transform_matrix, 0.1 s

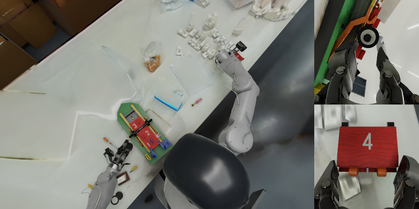R 259 -877 68, -15 -72 -67, -98 20 1, 93. L 403 107 96, 31 -92 -23, 45 -7 89, 27. Camera 209 44 1186, 20 -22 -95, -74 -68 0
right matrix: -0.130 -0.980 -0.151 0.259 -0.660 0.199 -0.724 -0.877 0.740 0.006 -0.673 0.068; gripper: 0.093
left matrix: 0.838 0.449 0.310 0.403 0.379 -0.069 -0.923 0.107 -0.393 0.891 -0.228 0.096; gripper: 0.027

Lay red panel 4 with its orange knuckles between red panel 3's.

right matrix: -0.126 -0.981 -0.149 0.262 -0.659 0.195 -0.726 -0.876 0.741 0.007 -0.671 0.068; gripper: 0.052
left gripper: 0.028
